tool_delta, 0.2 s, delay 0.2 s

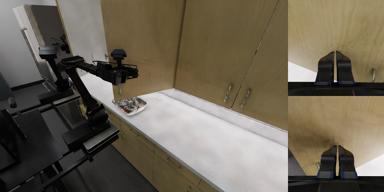R -100 262 694, 6 20 98, 100 -1 -6, 2. L -555 270 1180, 97 23 -2, -1 -2 -100, 3. Camera 780, 0 52 85, 100 0 0

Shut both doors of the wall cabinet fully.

R511481550498500500501 L511513545501498500501
